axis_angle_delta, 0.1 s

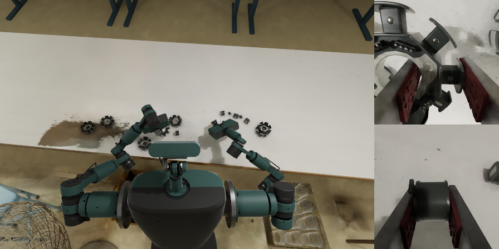R 493 -198 70, 69 35 -63, 45 -89 0, 20. L 440 137 74, 9 -5 -99, -32 94 -8, 29. Camera -111 -43 1155, 48 1 -88, -1 -100 -1

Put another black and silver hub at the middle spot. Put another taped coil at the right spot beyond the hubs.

right position: -3.1 2.6 -0.4; rotation: -0.06 -0.04 1.00 0.9; gripper: 0.0
left position: -3.5 -4.0 0.5; rotation: -0.06 -0.20 -0.98 10.9; gripper: 0.0
